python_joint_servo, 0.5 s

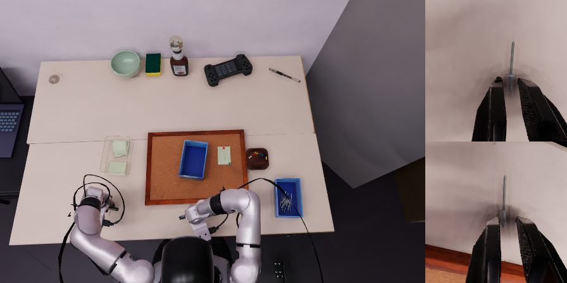R joints -104 -25 112 -13 -12 -10 52, 183 1 13, -1 0 -100, -35 94 1, 15. L joints -93 72 -129 26 82 -46 25, 237 325 13, -2 0 -100, 21 98 -1, 13. Camera 67 -46 1130, 35 -2 -94, -3 -100 1
right.servo_j([-1.811, -0.430, 1.955, -0.235, -0.209, -0.170, 0.900])
right.gripper.move(0.015)
left.servo_j([-1.631, 1.258, -2.248, 0.453, 1.434, -0.810, 0.437])
left.gripper.move(0.013)

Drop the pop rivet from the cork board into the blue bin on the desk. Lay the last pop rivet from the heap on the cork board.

right.servo_j([-1.817, -0.431, 1.958, -0.240, -0.201, -0.158, 0.903])
right.gripper.move(0.000)
left.servo_j([-1.638, 1.273, -2.246, 0.440, 1.430, -0.806, 0.425])
left.gripper.move(0.000)
